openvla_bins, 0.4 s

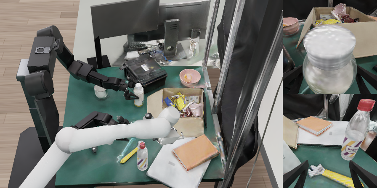R -65 235 2023, 87 50 -2, -40 67 -63, 75. L -16 -7 2313, 93 36 11, -20 70 -68, 90. Camera 1769, 0 -69 -72

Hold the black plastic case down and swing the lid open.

125 104 157 128 115 114 157 110 124 127 127 128 128 235
